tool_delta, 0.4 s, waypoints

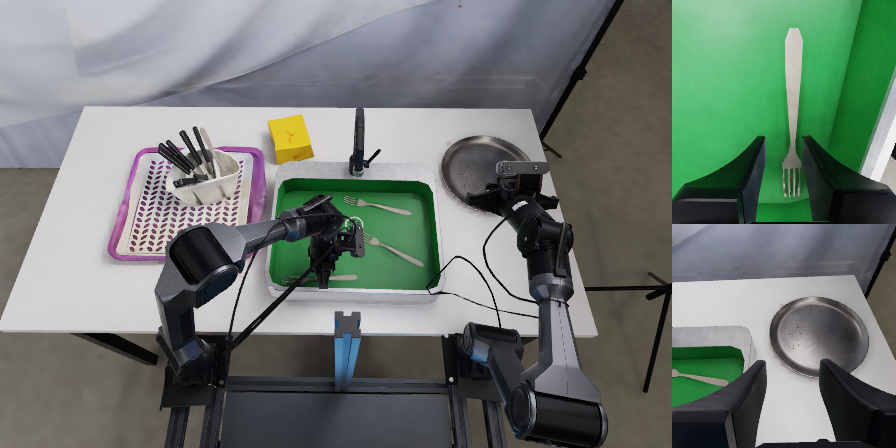R 332 708 460, 5 60 80, 100 -1 -6, 39. L -33 910 371, -4 100 -5, 3 -5 -100, 28. Camera 974, 0 88 47, 100 0 0

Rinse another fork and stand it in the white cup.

R500500500500500500501 L513505505498505497501
